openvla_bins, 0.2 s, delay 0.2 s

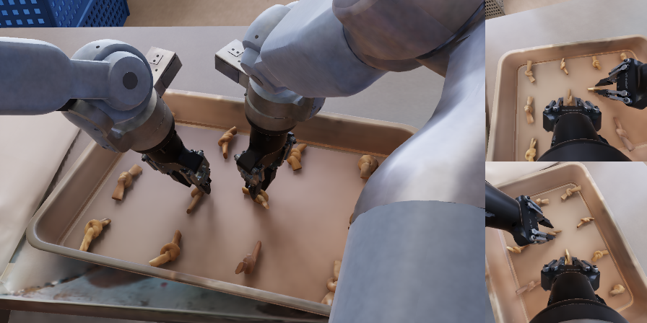R 24 43 944, -8 58 81, 68 -56 47, 20. L -69 38 963, 28 44 85, 86 28 -43, 34. Camera 705, -11 -72 -69

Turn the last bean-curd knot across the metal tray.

127 129 128 128 128 128 25 128 128 128 128 128 128 86
